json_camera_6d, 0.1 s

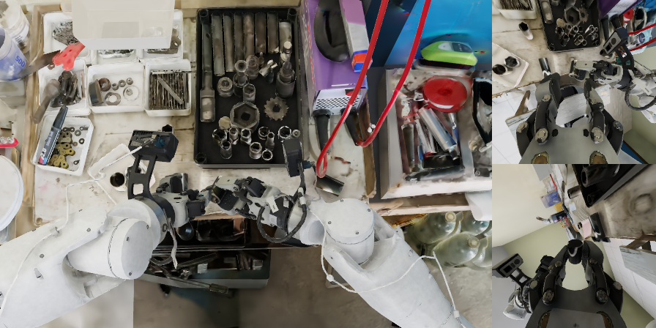R -42 42 1090, -85 -31 43, 17 62 76, 26. L -86 46 1010, 38 -25 89, 92 6 -38, 40. Camera 1166, 0 -28 -96
{"right": {"position": [-0.042, 0.042, 1.090], "rotation": [0.503, -0.720, 0.478, 0.166, 0.623, 0.765], "gripper": 0.026}, "left": {"position": [-0.086, 0.046, 1.010], "rotation": [-0.041, -0.967, -0.250, 0.922, 0.059, -0.382], "gripper": 0.040}}

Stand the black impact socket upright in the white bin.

{"right": {"position": [-0.048, 0.039, 1.077], "rotation": [0.514, -0.564, 0.647, 0.027, 0.764, 0.645], "gripper": 0.013}, "left": {"position": [-0.084, 0.047, 1.010], "rotation": [-0.042, -0.967, -0.250, 0.922, 0.059, -0.384], "gripper": 0.041}}
